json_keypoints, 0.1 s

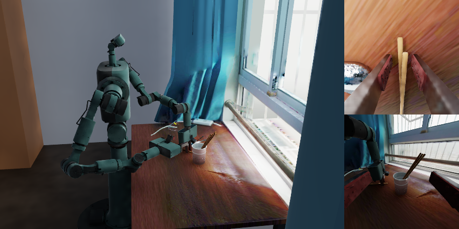R 331 -288 192, 79 61 -1, 61 -79 0, 86. L 431 -48 17, 5 -4 -100, -69 -72 0, 27. Camera 83 -1767 889, 13 93 -34, 99 -14 0
{"right": {"points": [236.1, -361.4, 193.0, 298.8, -246.2, 192.0, 363.5, -330.1, 192.4]}, "left": {"points": [425.2, -42.8, 136.9, 414.9, -65.1, 17.1, 447.2, -31.1, 17.2]}}

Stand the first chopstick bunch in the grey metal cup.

{"right": {"points": [236.2, -361.4, 192.9, 298.9, -246.2, 192.0, 363.6, -330.2, 192.3]}, "left": {"points": [425.1, -42.0, 132.5, 415.2, -64.6, 12.9, 446.9, -31.8, 12.8]}}
